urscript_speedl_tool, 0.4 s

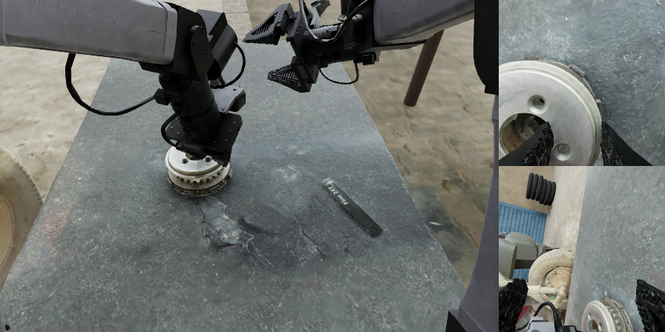R 16 281 555, -85 35 41, 44 88 16, 90. L -69 390 416, 9 96 26, 93 1 -36, 39. Camera 444, -2 70 71, 100 3 0

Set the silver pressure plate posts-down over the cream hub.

speedl(in_tool([0.000, 0.000, 0.000, 0.00, 0.00, 0.00]), a=5) # right
rq_move(11) # right
speedl(in_tool([-0.001, 0.000, 0.008, 0.00, 0.00, 0.00]), a=5) # left
rq_move(255) # left
